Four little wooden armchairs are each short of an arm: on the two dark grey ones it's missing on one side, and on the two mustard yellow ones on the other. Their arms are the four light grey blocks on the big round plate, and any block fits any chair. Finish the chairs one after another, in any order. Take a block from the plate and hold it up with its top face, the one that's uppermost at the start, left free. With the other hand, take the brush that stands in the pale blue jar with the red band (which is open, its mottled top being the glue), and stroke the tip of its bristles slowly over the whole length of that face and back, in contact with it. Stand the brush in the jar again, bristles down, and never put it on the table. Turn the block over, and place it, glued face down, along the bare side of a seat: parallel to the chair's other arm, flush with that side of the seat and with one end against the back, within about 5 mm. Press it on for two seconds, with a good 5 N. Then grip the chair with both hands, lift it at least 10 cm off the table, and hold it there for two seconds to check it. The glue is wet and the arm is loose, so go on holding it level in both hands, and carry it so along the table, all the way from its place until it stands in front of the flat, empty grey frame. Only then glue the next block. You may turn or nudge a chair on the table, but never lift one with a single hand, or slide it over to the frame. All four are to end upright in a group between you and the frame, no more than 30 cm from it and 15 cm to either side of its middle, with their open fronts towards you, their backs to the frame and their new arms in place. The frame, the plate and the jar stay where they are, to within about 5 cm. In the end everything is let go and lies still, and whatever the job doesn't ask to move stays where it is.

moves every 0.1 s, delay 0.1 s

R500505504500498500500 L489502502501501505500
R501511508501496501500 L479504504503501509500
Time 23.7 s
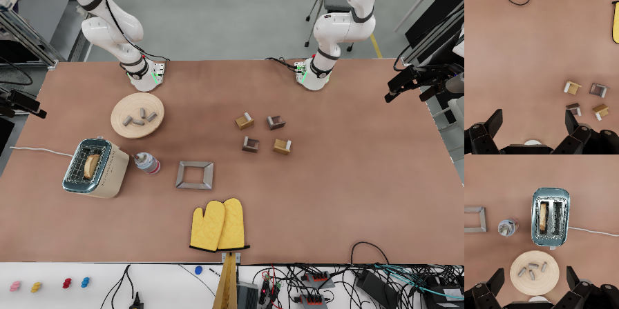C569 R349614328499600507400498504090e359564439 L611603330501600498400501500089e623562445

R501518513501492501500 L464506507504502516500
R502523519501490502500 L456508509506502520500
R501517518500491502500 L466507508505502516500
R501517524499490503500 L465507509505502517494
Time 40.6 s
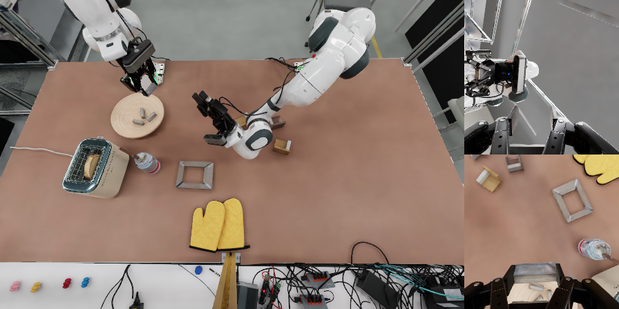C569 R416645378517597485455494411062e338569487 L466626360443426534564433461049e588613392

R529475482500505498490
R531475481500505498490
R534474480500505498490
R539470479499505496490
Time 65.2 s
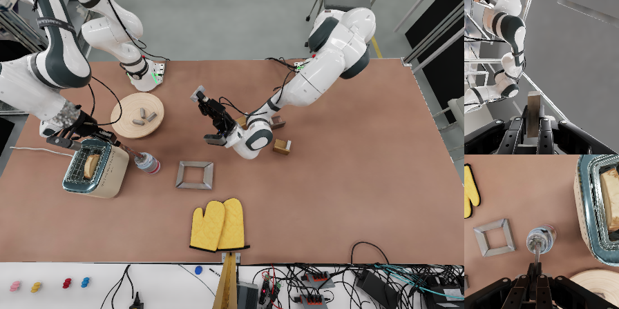C569 R380664329524597493407525528008e359562448 L466626360443426534564433461017e588613392

R498428496498498504493
R502429499496496505493
R512434507491491508493
R521437515487487509493
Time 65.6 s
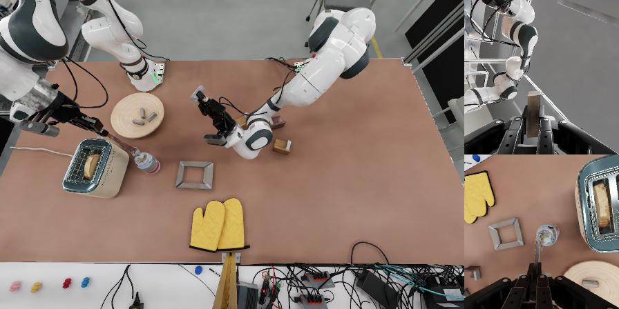C569 R381644330524597492407526525008e357561455 L466626360443426534564433461017e588613392

R529445523483485510493
R533452530482483510493
R534460533480483510493
R533464533479482509493
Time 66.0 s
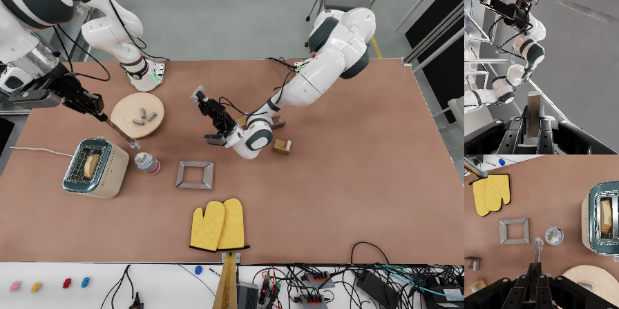C569 R391628336518596481402520507008e354562467 L466626360443426534564433461017e588613392

R533465532479482509493
R532465531479481509493
R532463530478480509493
R533462529478479509493
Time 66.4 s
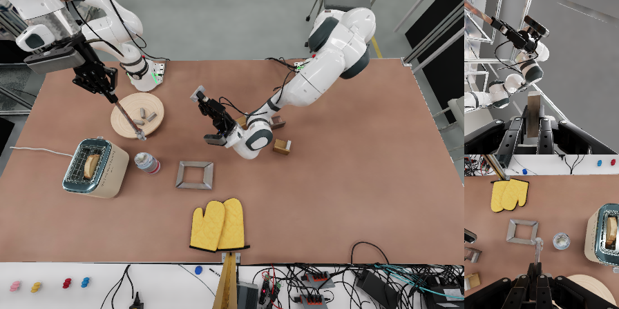C569 R403619347515593466401511487008e350565482 L466626360443426534564433461017e588613392

R533461529478479509493
R533461529478479509493
R534460529478479509493
R534460529478479509493
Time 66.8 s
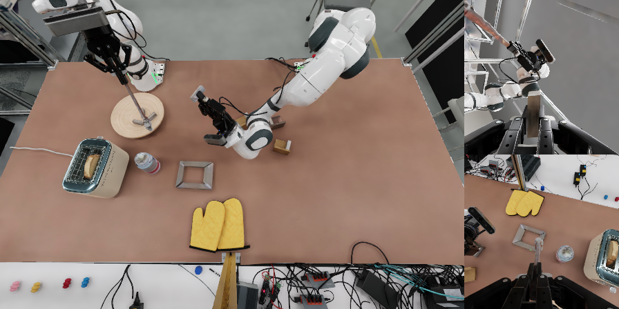C569 R415609357515586451406498467008e346569493 L466626360443426534564433461017e588613392

R535459529479479509493
R535458529479479509493
R536458529479479509493
R536457530478479509493
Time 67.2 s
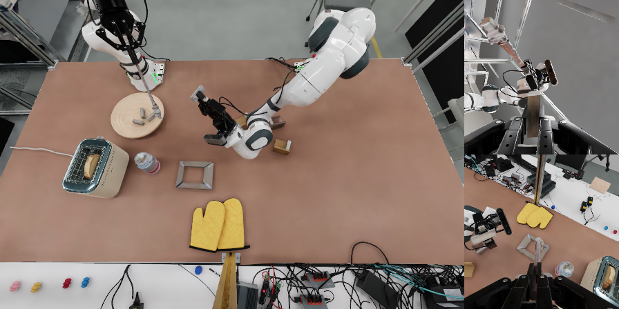C569 R426600367519577439414483452008e342574500 L466626360443426534564433461017e588613392

R534467528482483507493
R529476524486487505493
R523484519490490504493
R518487513492493503493
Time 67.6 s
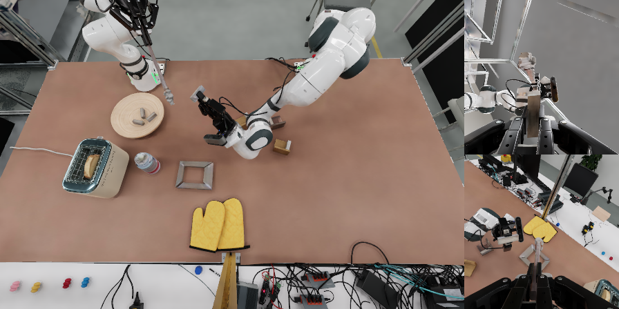C569 R437594376524569431423470443008e339577504 L466626360443426534564433461017e588613392

R515489509494495502493
R513489507495496501493
R511489506496497500493
R510489505497498500493
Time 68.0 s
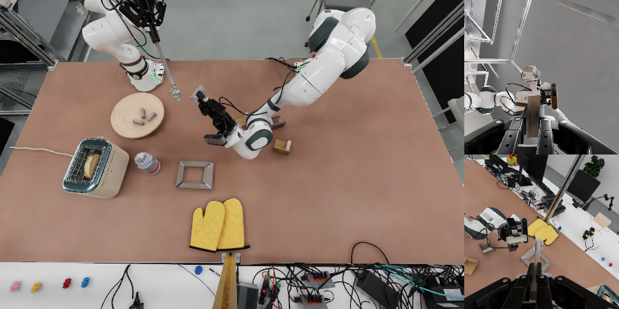C569 R441595380525567430427466441008e339577505 L466626360443426534564433461017e588613392

R509489505497498499493
R510490505497499499493
R510490505498499499493
R509489504498499498493
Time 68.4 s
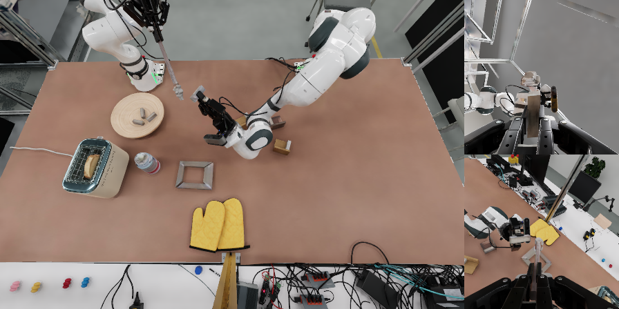C569 R443596381525567430427465441008e339578506 L466626360443426534564433461017e588613392

R507488502498499498493
R505487500498499498493
R505487500498499498493
R505487500498499498493
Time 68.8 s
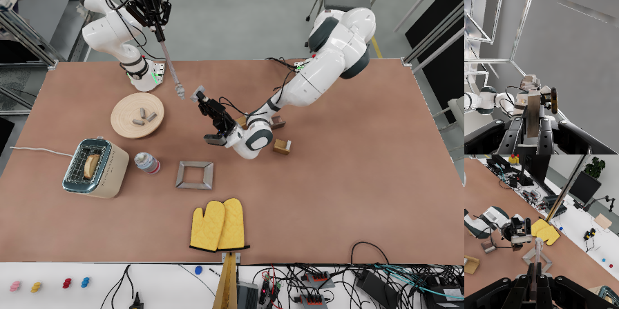C569 R444596382525567430427465441008e339578506 L466626360443426534564433461017e588613392

R505487500498499498493
R504488499
R502489499
R501492499
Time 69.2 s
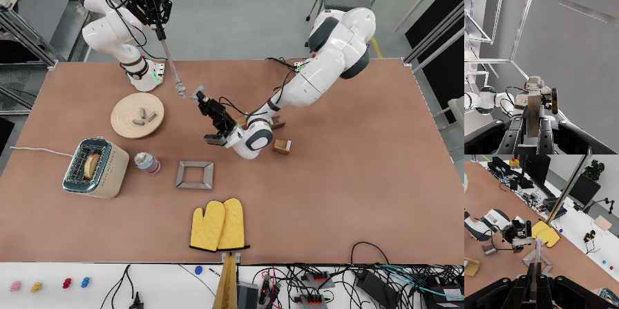C569 R445594382526565429427465441008e339578505 L466626360443426534564433461017e588613392

R500495498
R500498499
R500501499
R501502499
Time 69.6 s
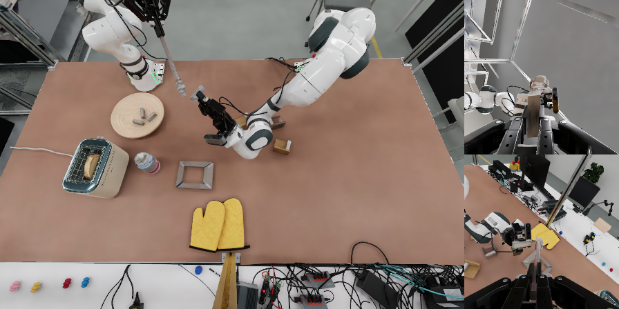C569 R445592382527565429427465441008e338577505 L466626360443426534564433461017e588613392

R501502499
R501502499
R501502499
R501502499
R501501499
R502501499
R502501499
R502500499
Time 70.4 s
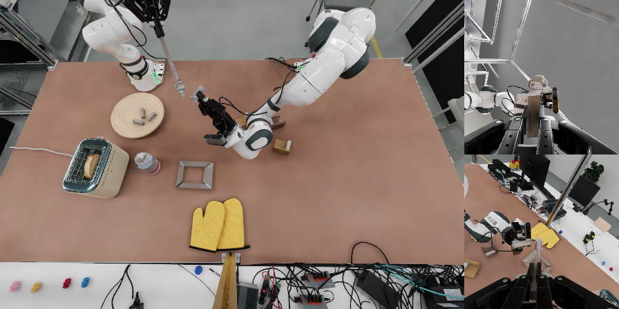C569 R444593382526565429427465441008e338577505 L466626360443426534564433461017e588613392

hold
hold
hold
hold
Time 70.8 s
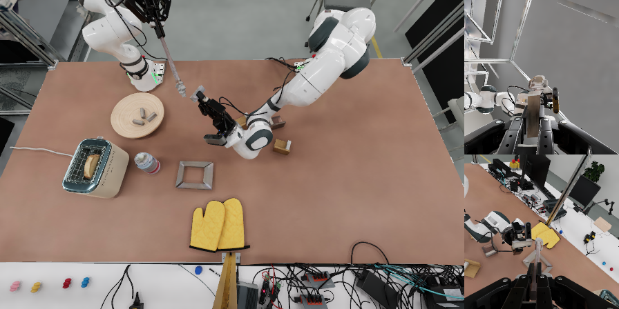C569 R445593382526565429427465441008e338577504 L466626360443426534564433461017e588613392

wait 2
R503504502500500501493
R506507503501501502493
R508509504
R510510504502501502493
R509508503
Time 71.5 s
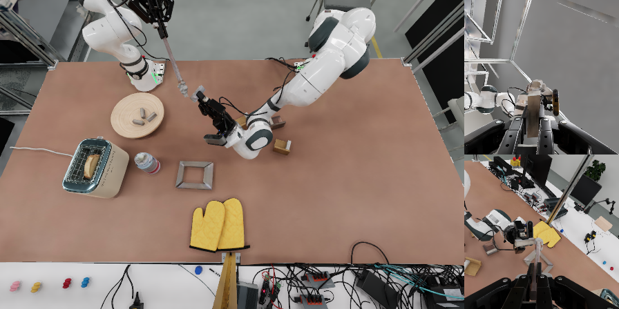C569 R447595383525566430428464441008e339577504 L466626360443426534564433461017e588613392

R508507502
R508505502
R508506503
R508505504
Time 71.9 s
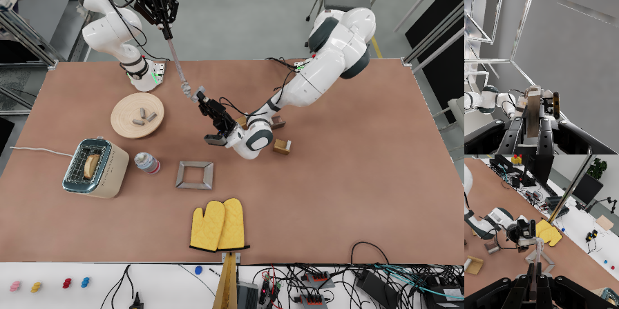C569 R449596384525567430428464440008e340576503 L466627359443426534564433461017e588613392

R508505506
R508505507
R508504507
R508504508
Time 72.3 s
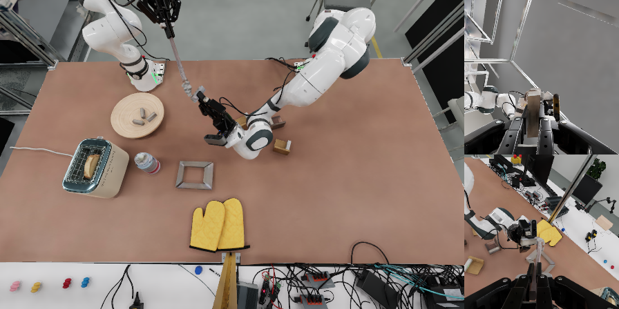C569 R451596386524567429428463441008e340576504 L466627359443426535564433461017e588613392

R508504508
R508505509
R509505509
R509505510
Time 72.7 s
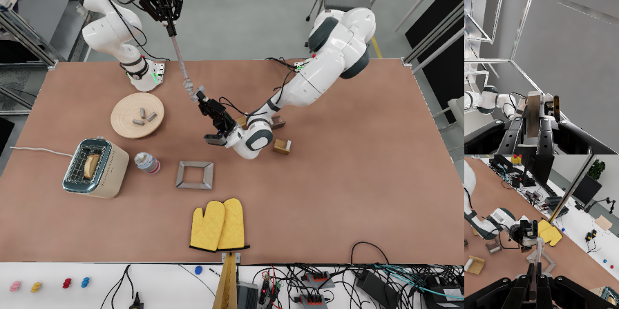C569 R452596388523567429428463441008e341576504 L466627360443426535564433461017e588613392

R508505510
R508505510
R508505511
R507505511
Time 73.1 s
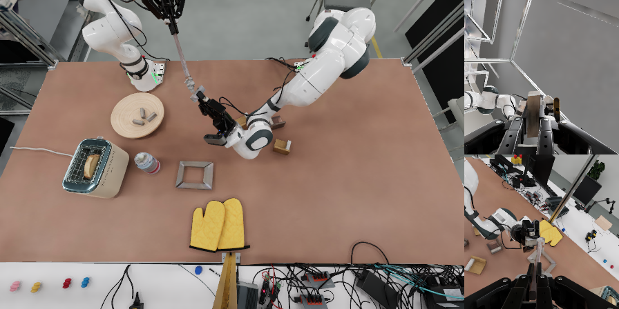C569 R453596390523566429428463442008e341576504 L466626360443426535564433461017e588613392

R507505511
R507505511
R507505512
R507505512502499498493
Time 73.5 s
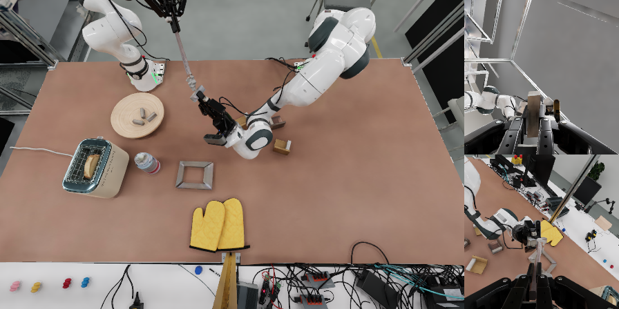C569 R454596392523566429428462442008e341576505 L466626360443426535564433461017e588613392

R507505512502499498493
R507505513503499498493
R506505513503499498493
R506505514503499498493
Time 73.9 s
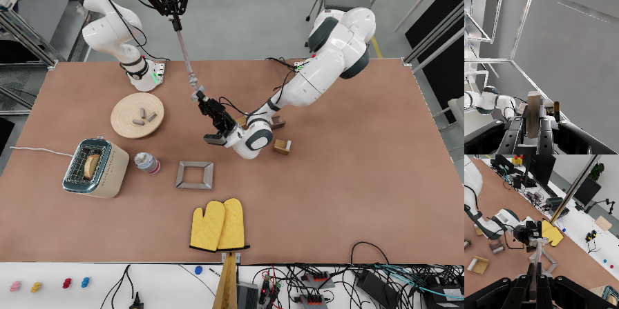C569 R456596393523566428428462442008e342576505 L466626360443426535564433461017e588613392

R506505514503499498493
R506505515503499498493
R506505515503499498493
R505505515503499498493
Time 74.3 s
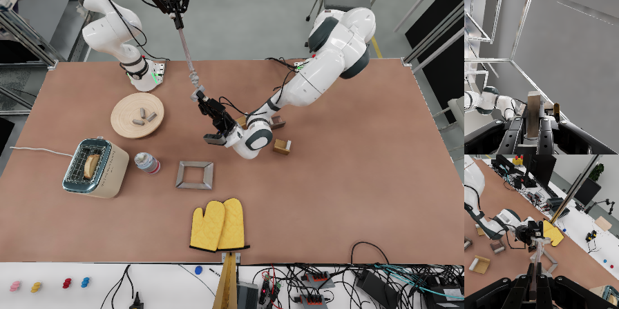C569 R457595395523566428428462442008e342576505 L466626360443425535564433461017e588613392

R505504515503499498493 L500501498
R503502517503499498493 L500501498
R501499518503499498493
R494494514506497496493
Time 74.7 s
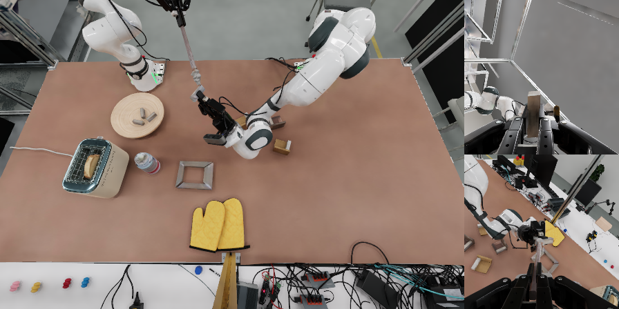C569 R458595398523566428428461442008e341577505 L466626360443426535564433461017e588613392

R487489509509494494493
R479486500513490492493
R472486494516485491493
R469487489517482490493
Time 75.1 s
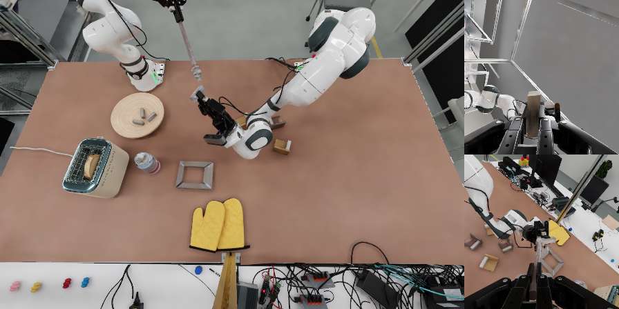C569 R456592397528569434429468437008e338576502 L466626360443426535564433462017e588613392

R469489489518480489493
R473493488518479488493
R478495488518479488493
R482497487518479487493
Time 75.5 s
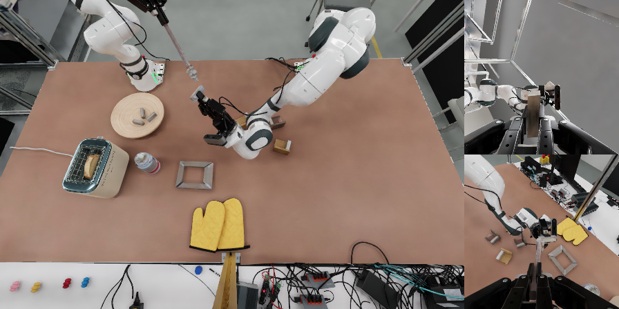C569 R447589389544576452438486423008e328575493 L466626359443426535564433462017e588613392

R486497486518479487493
R490498483518478487493
R493499480519478487493
R498501476519478487493
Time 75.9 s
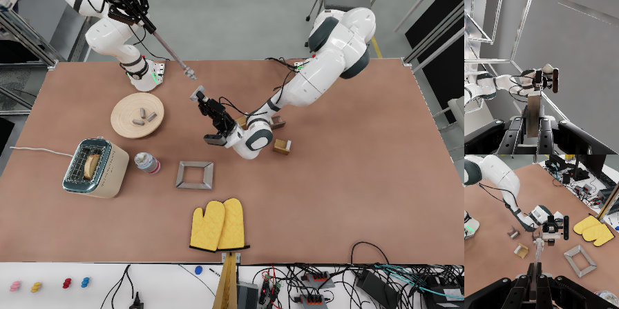C569 R439590383558577474453506412008e321575482 L466626359443426535564433462017e588613392

R501501473518479486493
R506498481512485489493
R507497482510487490493
R507495486508489491493
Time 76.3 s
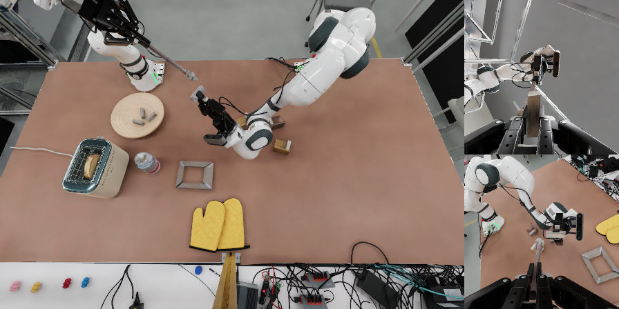C569 R436594374567574497469525408008e320572469 L466626359443426535564433462017e588613392

R505494488507490491493
R504493489506492491493
R504493491504494492493
R505493493503495493493
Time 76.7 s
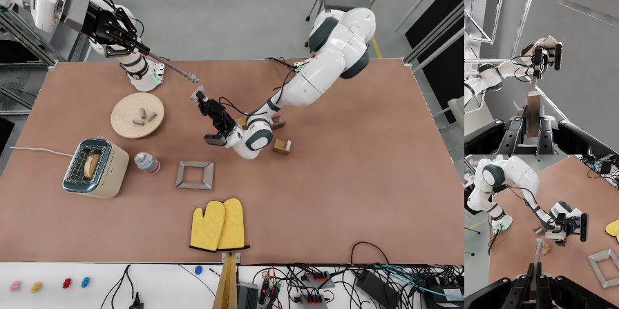C569 R436595369569572506475532408008e323571462 L466626359443426534564433462017e588613392

R505493494502496494493
R505493495501496494493
R505494494501497494493
R505494494501497493493
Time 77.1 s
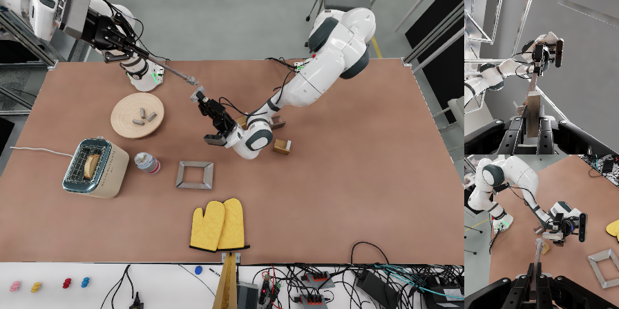C569 R435596366569572508477532408008e324570459 L466627359443426534564433461017e588614392

R505494496501497493493
R505493497501497493493
R506492499501498494493
R506492500501498494493
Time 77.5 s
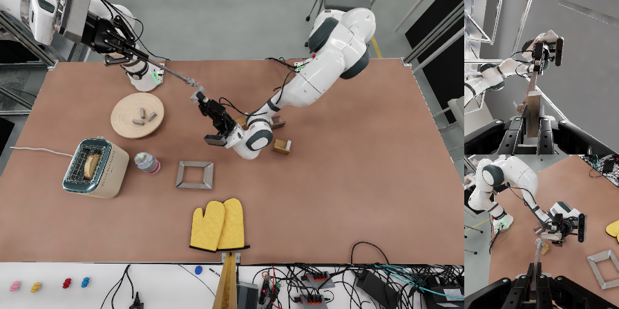C569 R435597365569572509477533408008e325570458 L466627359443426534564433461017e588614392

R506492500501498494493
R506492500501498494493
R505493500500498495493
R504495500500499496493
